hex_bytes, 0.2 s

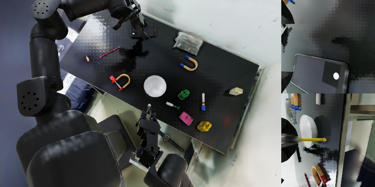R 37 685 75, 5 64 76, -97 -14 19, 13. L 45 754 529, 54 84 -7, -12 16 98, 89. Camera 808, 0 98 21, 100 0 0

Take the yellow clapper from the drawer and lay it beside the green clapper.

7BC8498347D679F515FFF97A9D87017759AC9A20C3
